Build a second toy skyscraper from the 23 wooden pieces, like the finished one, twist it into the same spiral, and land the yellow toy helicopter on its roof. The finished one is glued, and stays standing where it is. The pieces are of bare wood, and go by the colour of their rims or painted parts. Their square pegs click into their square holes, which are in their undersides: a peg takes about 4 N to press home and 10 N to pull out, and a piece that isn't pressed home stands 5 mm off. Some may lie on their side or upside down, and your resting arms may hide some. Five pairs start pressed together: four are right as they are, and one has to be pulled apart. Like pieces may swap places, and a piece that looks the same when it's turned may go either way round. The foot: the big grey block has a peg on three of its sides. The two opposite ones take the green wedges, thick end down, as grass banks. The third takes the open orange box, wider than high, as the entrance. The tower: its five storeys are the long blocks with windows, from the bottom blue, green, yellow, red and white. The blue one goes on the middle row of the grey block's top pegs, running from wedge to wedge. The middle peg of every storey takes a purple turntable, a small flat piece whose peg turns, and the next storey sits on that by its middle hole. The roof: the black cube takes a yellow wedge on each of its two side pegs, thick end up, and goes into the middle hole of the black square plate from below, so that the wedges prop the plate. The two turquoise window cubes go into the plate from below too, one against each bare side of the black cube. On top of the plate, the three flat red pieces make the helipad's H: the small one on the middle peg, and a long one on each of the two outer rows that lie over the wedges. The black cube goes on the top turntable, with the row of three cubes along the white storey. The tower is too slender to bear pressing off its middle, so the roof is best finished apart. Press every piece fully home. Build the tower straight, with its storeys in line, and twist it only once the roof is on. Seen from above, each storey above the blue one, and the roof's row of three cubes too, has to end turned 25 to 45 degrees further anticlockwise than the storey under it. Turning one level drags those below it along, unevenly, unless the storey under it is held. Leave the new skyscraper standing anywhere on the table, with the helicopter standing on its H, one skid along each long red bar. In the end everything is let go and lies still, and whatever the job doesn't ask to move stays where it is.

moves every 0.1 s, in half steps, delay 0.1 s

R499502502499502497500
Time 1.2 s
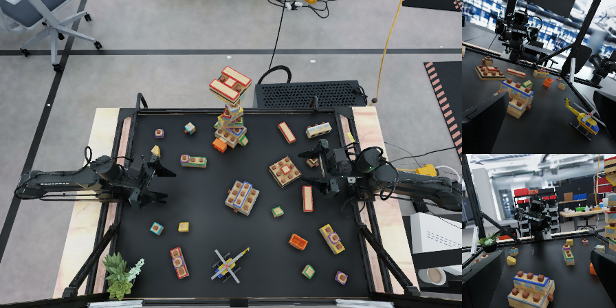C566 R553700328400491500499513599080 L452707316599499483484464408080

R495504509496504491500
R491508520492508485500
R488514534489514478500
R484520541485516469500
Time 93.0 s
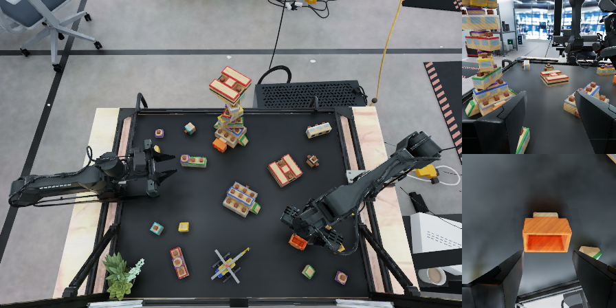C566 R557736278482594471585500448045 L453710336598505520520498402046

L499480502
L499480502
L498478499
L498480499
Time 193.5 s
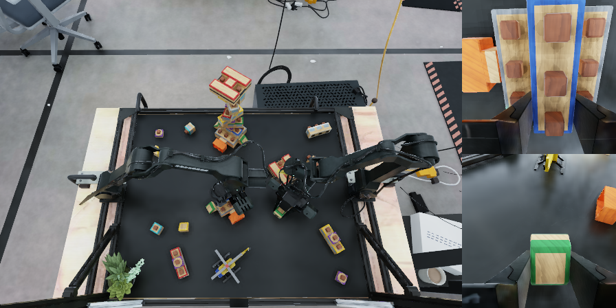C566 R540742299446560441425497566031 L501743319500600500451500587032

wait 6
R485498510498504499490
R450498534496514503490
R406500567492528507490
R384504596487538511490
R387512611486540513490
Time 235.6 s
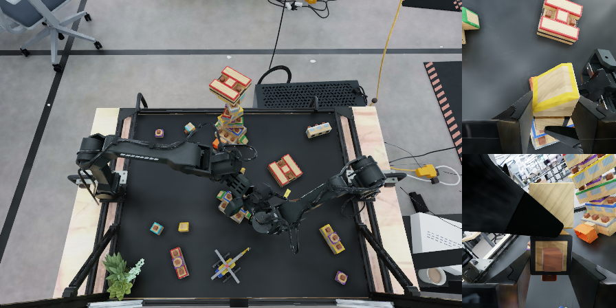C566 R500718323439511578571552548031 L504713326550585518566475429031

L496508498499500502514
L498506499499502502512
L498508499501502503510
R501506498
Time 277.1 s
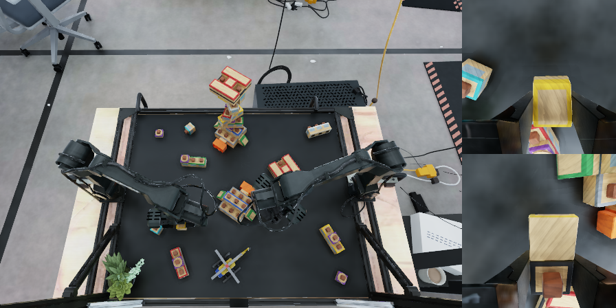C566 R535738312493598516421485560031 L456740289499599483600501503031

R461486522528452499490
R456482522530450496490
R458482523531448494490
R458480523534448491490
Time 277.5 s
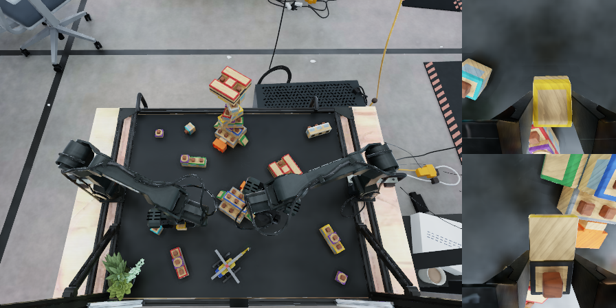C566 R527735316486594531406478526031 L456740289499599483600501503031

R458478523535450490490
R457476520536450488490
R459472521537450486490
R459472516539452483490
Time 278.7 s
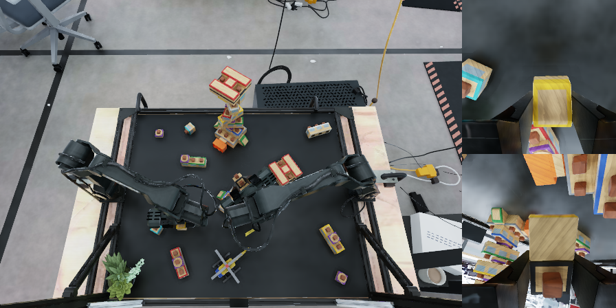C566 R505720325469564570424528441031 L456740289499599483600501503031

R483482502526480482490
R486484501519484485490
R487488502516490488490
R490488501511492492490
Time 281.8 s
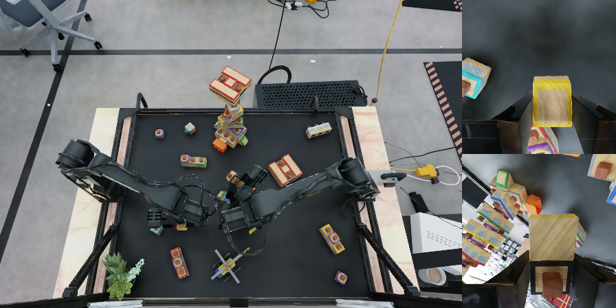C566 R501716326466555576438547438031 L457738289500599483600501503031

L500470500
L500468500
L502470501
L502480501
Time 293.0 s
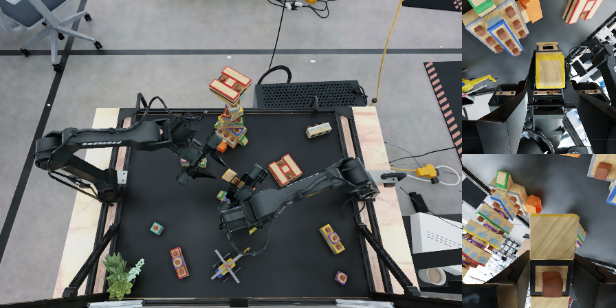C566 R502717325466557575437545437031 L491701325575559469563453562045

R551536494463518509490
R568546489453522511490
R585554487447530510490
R596558482442536510490
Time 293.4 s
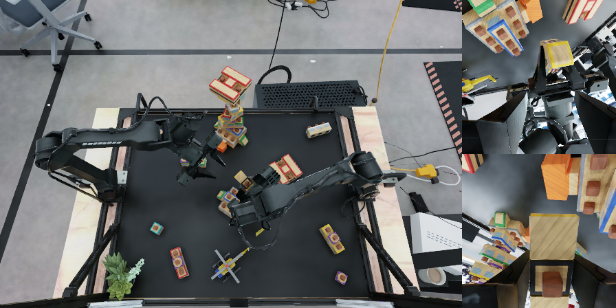C566 R515725324473576560425522438031 L491701325575559469563453562045

R607562474442542507490
R615562469441546504490
R619560465444548499490
R619554465446550495490
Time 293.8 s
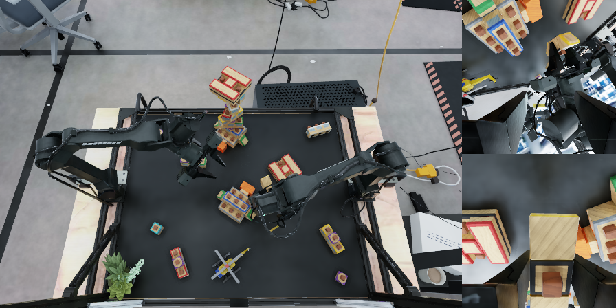C566 R538737318485594532408499461031 L491701325575559469563453562045

R610546465452548492490
R599540465457544490490
R583532470466536491490
R563524477474528493490
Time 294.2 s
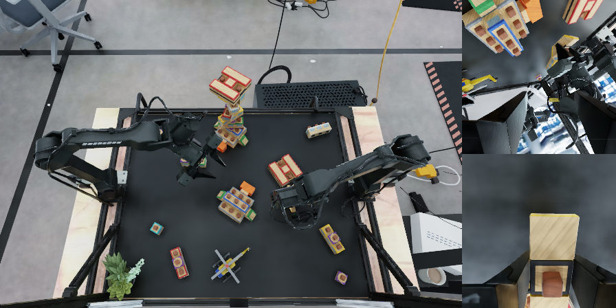C566 R558744311497600506400498493031 L491701325575559469563453562045

R537512486485518494490
R515504494495508497490
hold
hold
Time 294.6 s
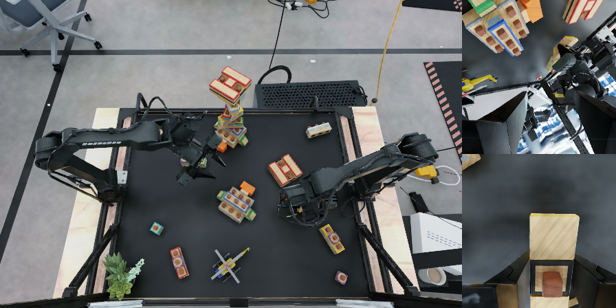C566 R563746310500600500400500501031 L491701325575559469563453562045

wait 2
R501510503
R502518501
R502518501
R498514499
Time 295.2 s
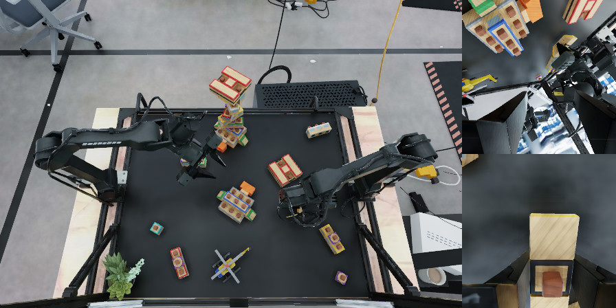C566 R563748310500600500400500501031 L491701325575559469563453562045

R500508500
R500508500
R502510501
R498506499
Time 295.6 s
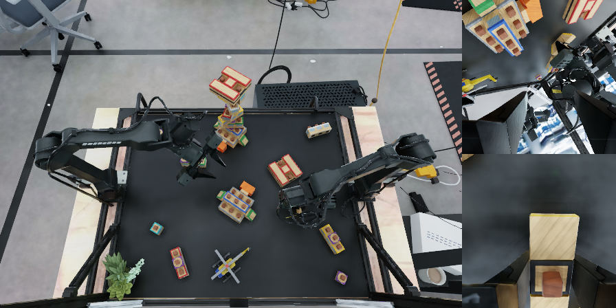C566 R563750310500600500400500501031 L491701325575559469563453562045

R500506500
R500506500
R499506502
R500506500
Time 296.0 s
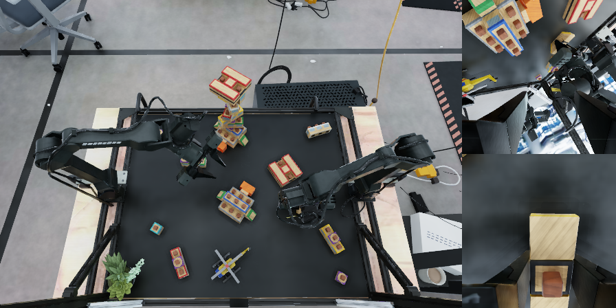C566 R563751310500600500400500501031 L491701325575559469563453562045

hold
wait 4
R502502501498500499516
R500502500500500500516
R502502501500500500514
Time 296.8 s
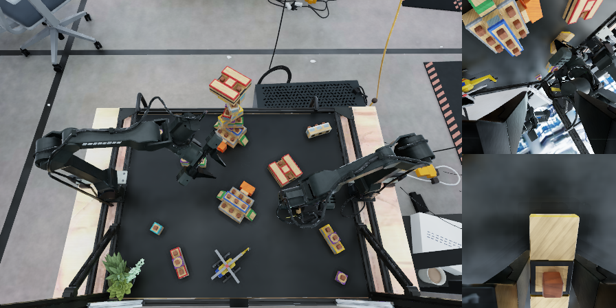C566 R563751310499600500400499501044 L491701325575559469563453562045

hold
hold
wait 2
R499484502
R500470500
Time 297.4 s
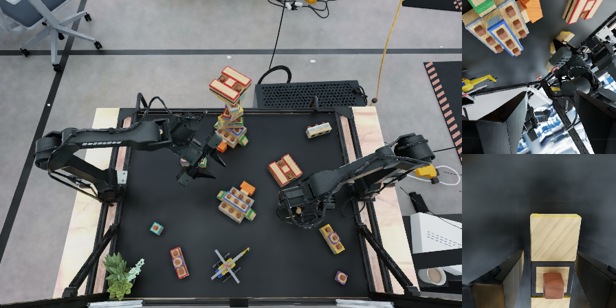C566 R563751310499600500400499500045 L491701325575559469563453562045

R497442501
R500424500
R500450500
R501484498
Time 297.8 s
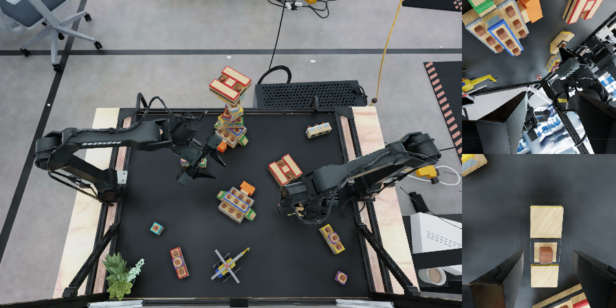C566 R564739310500600500400500501045 L491701325575559469563453562045

hold
hold
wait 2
R495500509503508499500
R481494531502530501500
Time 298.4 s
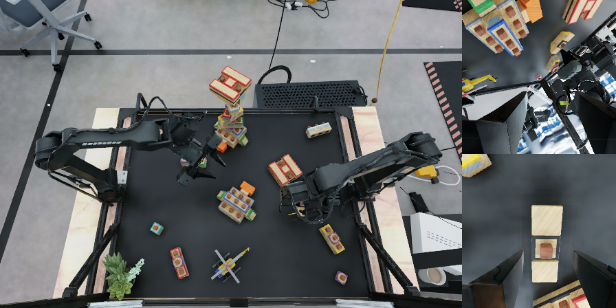C566 R563739310500600500400500501045 L491701325575559469563453562045

R465488556499558502500
R457482583497580501500
R460482603498592499500
R468482613498594499500
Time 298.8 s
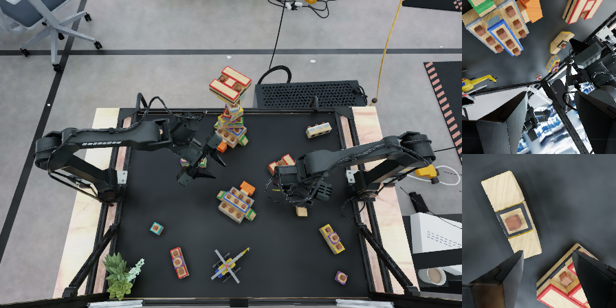C566 R555737325499600500413499550045 L491701325575559469563453562045

R482486609500586500500
R490486590500570500500
R496492557500544500500
R498496524500518500500
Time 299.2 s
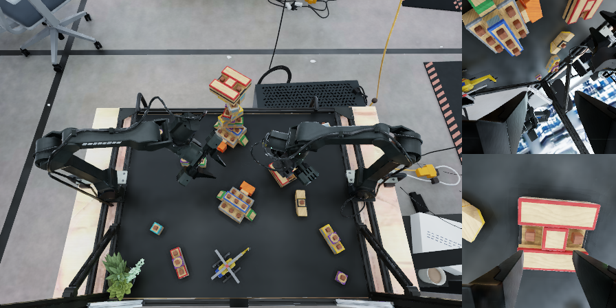C566 R553734343500600500448500585045 L491701325575559469563453562045

hold
hold
hold
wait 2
R496522500499500502490
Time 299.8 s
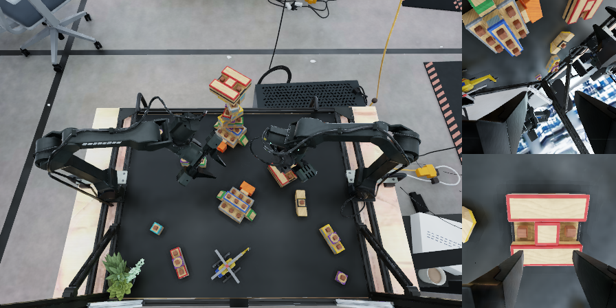C566 R553734344500600500449500586045 L491701325575559469563453562045

R493546501499500502490
R495556502500498500494
R498552499
R500536500
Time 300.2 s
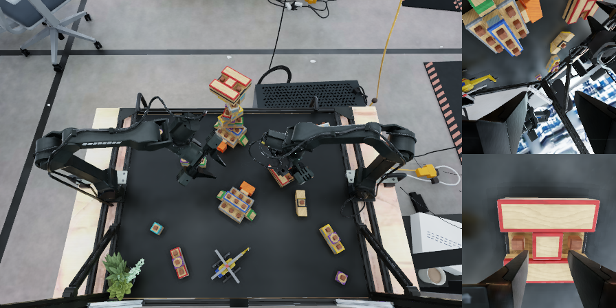C566 R552744344500600500448500586036 L491701325575559469563453562045

R500524500
R497512501
R498508499
R500502500500500500464
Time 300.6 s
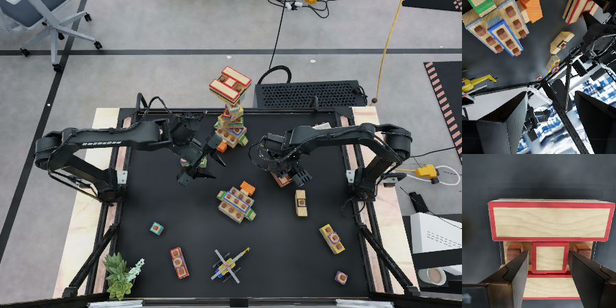C566 R552747344500600500448500586036 L491701325575559469563453562045

R502502501500502500464
R503502499500500500470
R502502501500500500470
R502502501501500498471
R503490499
R502476501
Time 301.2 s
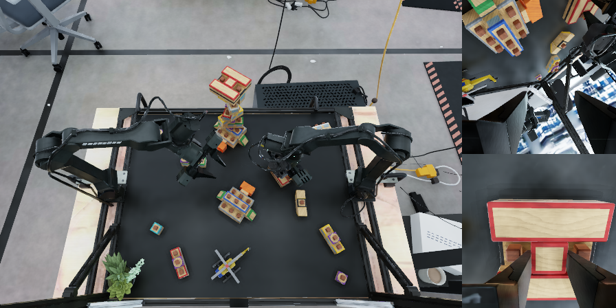C566 R552747344500600500448500586031 L491701325575559469563453562045

R500452500
R498434499
R500456500
R502486501
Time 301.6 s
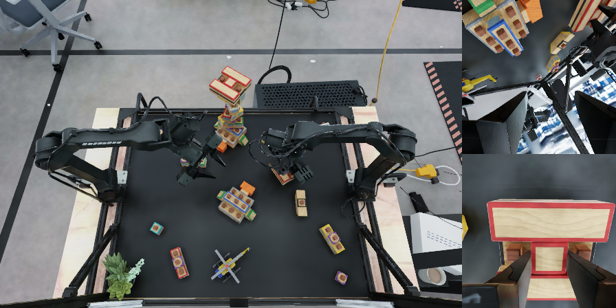C566 R552737344501600499448501585030 L491701325575559469563453562045

hold
hold
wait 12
R499498493499494502490
R505494478500476500490
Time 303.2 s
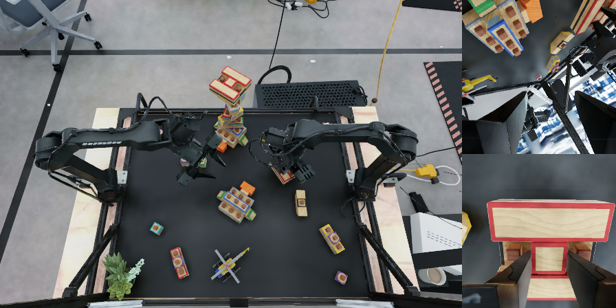C566 R552737344500600500448500585030 L491701325575559469563453562045

R516492459501454498490
R523490442501434498490
R528488436501420498490
R533488436501414498490
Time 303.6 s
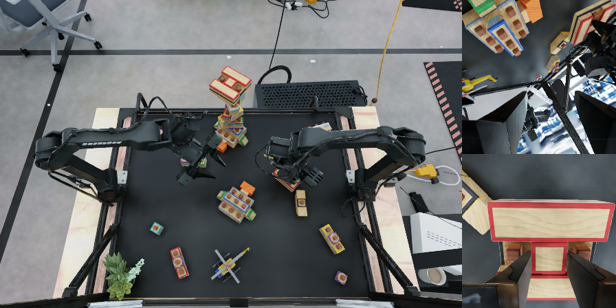C566 R556735333500600500418500557030 L491701325575559469563453562045

R537488440500416500490
R532490449500426500490
R528494461500442500490
R520498477501464498490
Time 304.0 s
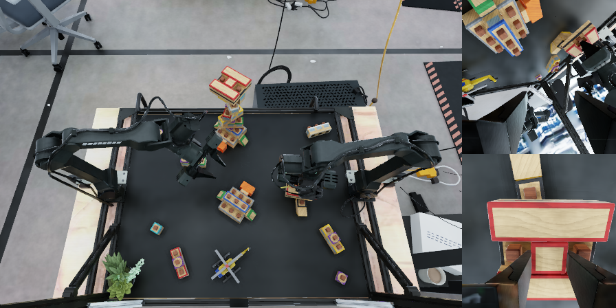C566 R562732323500600500400500508030 L491701325575559469563453562045

R508498490500484500490
hold
hold
hold
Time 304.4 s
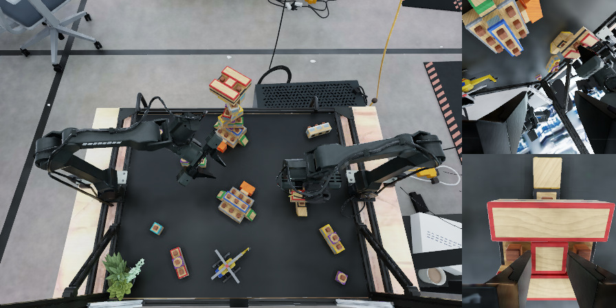C566 R564732322500600500400500501030 L491701325575559469563453562045

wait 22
R499506472
R497510451
R499512447
R501510460
R501504473
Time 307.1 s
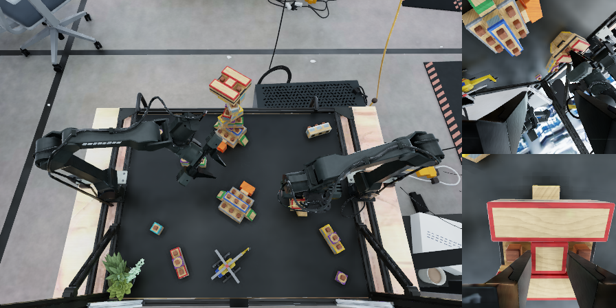C566 R563734313500600500400500501030 L491701325575559469563453562045

R501506489
R498508499
R502512501
R503510499
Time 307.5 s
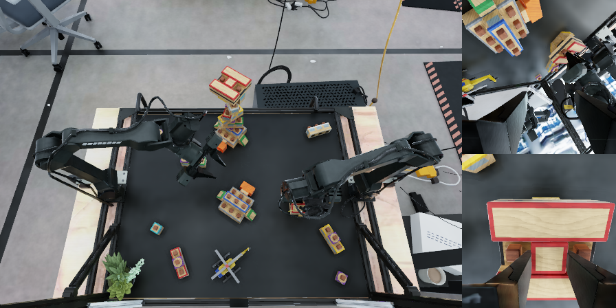C566 R563736311500600500400500501030 L491701325575559469563453562045

R498506499
R500506500
R503510499
R503512499
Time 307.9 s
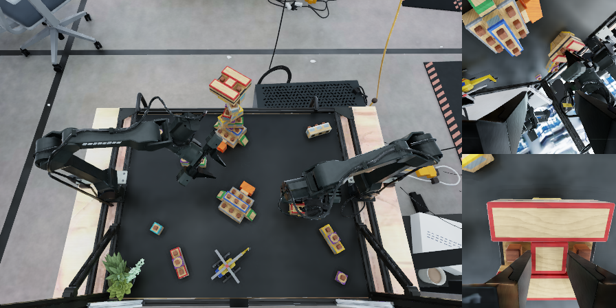C566 R563737311500600500400500501030 L491701325575559469563453562045

R500512500
R502512501
R500508500
R504506502
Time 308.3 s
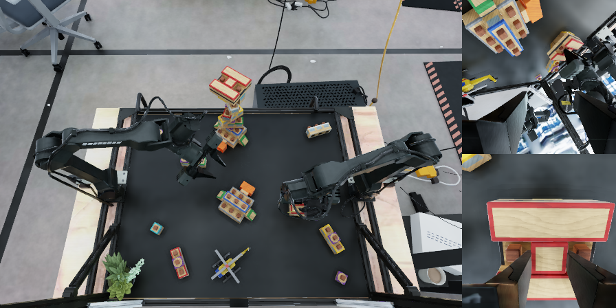C566 R563739311500600500400500501030 L491701325575559469563453562045

R502504501
R503506499
R503508499
R502506501
R502506501
R504506500
R504506502
R503504499
R504502500
R504500502
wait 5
R501494498
R502486501
R500470500
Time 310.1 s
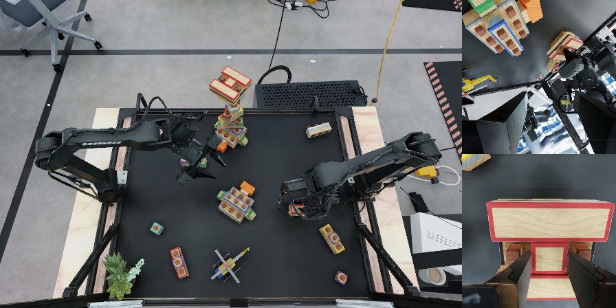C566 R563737311501600500400501501031 L491701325575559469563453562045

R500460500
R498470499
R500490500
hold
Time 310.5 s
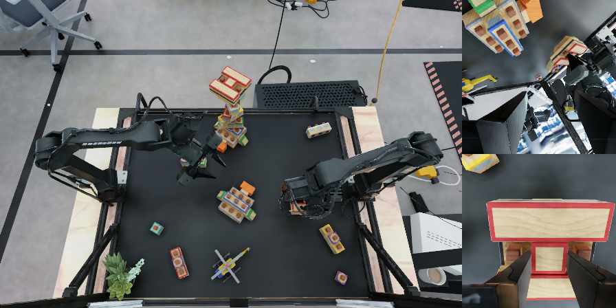C566 R563733311501600500400501501031 L491701325575559469563453562045

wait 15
R497498501499504502490
R495496497499508506490
R492494498497516510490
R489492494495524513490
R485488494493530517490
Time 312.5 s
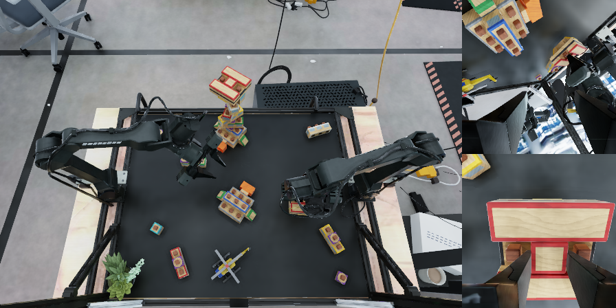C566 R561732311493600498401493514031 L491701325575559469563453562045

R482484495491536520490
R481478492488540523490
R480474491484546525490
R479472493479548525490
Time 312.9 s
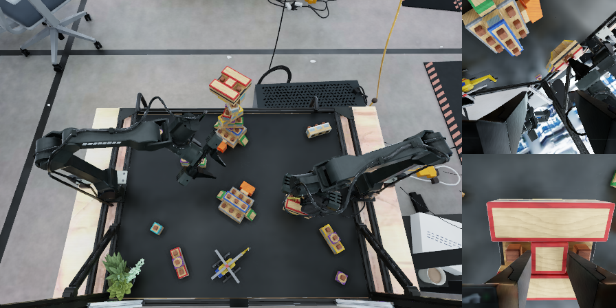C566 R558728309478597495410482539031 L491701325575559469563453562045

R478470490477548526490
R478466490475548525490 L499496502
R479464489470548525490
R482462490469546524490
